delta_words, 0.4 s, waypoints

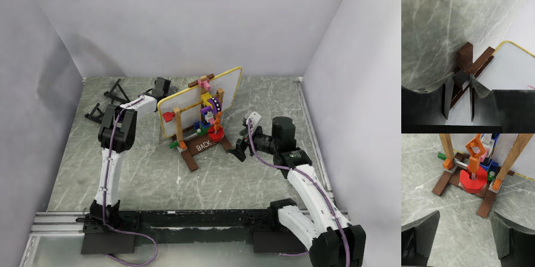R 139 769 430, -77 39 51, 56 0 83, 82. L -21 912 653, 77 60 24, 51 -79 33, 25. Camera 963, 1 86 51, 100 -1 0

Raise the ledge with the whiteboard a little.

R tipaway 0 close 1 L left 21 down 2 near 15 tipleft 1 close 25
